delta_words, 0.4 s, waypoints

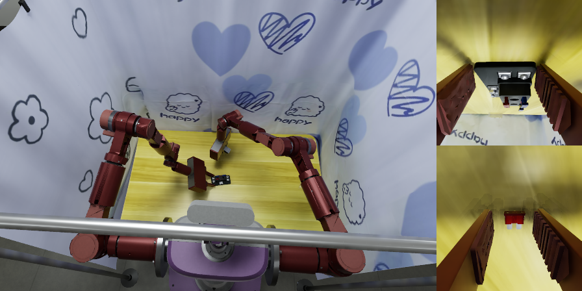R 32 1243 670, -1 100 1, -44 0 -90, 31. L -11 1252 516, 64 77 6, -10 1 100, 50. Camera 1270, 2 86 50, 100 -2 0

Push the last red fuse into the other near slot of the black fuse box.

R right 7 down 14 near 7 tipaway 0 open 1 L tipaway 0 close 42
